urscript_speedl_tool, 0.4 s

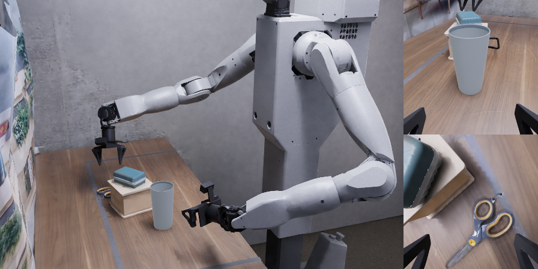R -397 780 1786, 7 92 -40, -98 13 13, 89. L -27 784 1390, -65 22 72, 74 0 67, 89. Base. Head 0 55. Camera 936, 0 34 94, 100 0 0

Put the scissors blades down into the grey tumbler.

speedl(in_tool([-0.075, 0.071, 0.071, -0.40, 0.30, 0.75]), a=5) # right
rq_move(1) # right
speedl(in_tool([0.000, 0.000, 0.000, 0.00, 0.00, 0.00]), a=5) # left
rq_move(1) # left
set_base([0.000, 0.000, 0.000])
set_head([0.00, 0.00])
